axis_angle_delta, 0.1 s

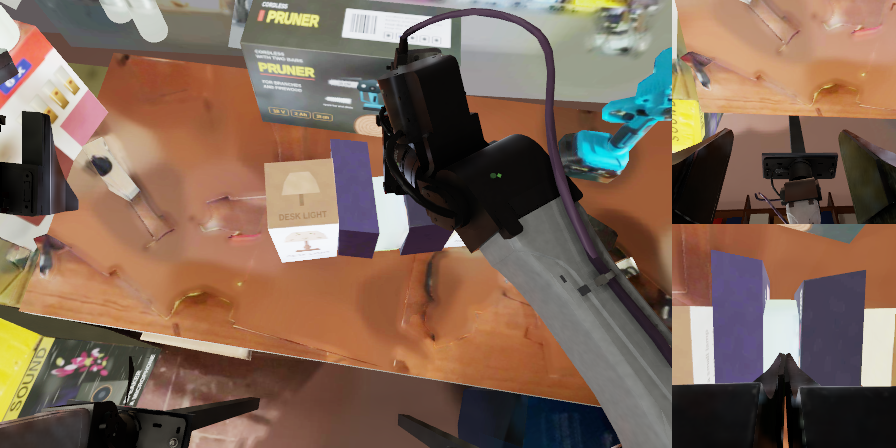R 401 -76 234, 69 14 -71, 21 -98 1, 0. L 275 354 296, 44 -2 -90, 0 -100 2, 87. Camera 115 -19 708, 37 4 -93, 11 -99 0

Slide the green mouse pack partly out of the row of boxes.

right position: 2.4 0.8 -1.4; rotation: -0.06 1.00 0.01 2.3
